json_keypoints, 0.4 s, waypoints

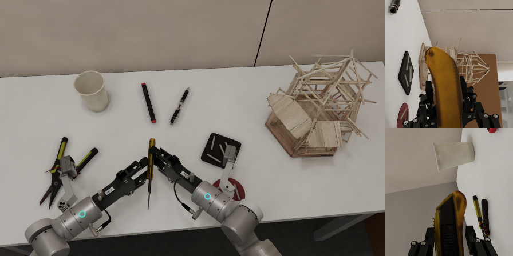R 512 109 115, 63 77 -9, -14 0 -99, 40. L 477 130 120, 65 -76 -4, 6 0 100, 61. Camera 181 21 870, 48 0 -88, 1 -100 1
{"right": {"points": [436.5, 16.6, 125.6, 515.9, 109.5, 144.4, 507.3, 109.5, 84.9]}, "left": {"points": [398.9, 221.3, 125.0, 479.4, 130.4, 161.0, 474.7, 130.5, 79.8]}}

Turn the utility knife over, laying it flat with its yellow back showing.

{"right": {"points": [438.0, 15.6, 128.7, 514.5, 108.6, 127.9, 511.9, 108.4, 108.1]}, "left": {"points": [406.0, 213.4, 125.1, 485.1, 122.5, 135.2, 483.5, 122.5, 106.7]}}
